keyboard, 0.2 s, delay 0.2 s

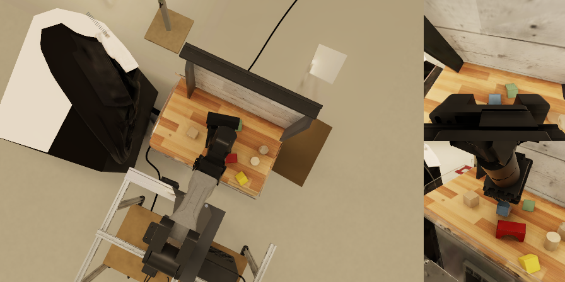R 26 1223 140, 13 73 67, 98 1 -20, 26. Camera 1251, 0 100 10, 100 0 0

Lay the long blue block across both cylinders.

> d30 r15 s30 e8 x26
